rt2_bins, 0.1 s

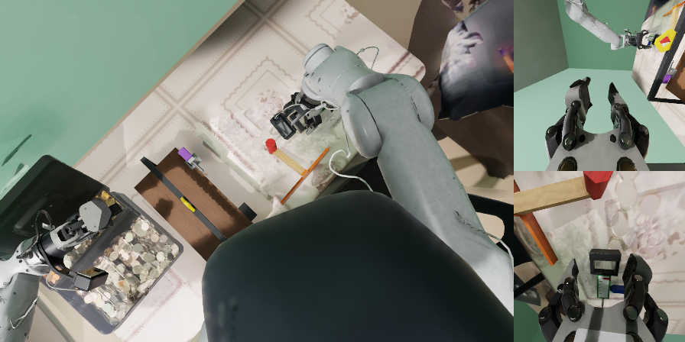R 442 -197 43, -17 22 -96, 94 32 -9, 84. L 316 288 331, 22 -97 12, 3 -12 -99, 29. Camera 190 20 1054, 15 -5 -99, -32 -95 0

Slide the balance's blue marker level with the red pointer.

0 127 128 141 128 128 128 77 128 128 128 128 128 128 191
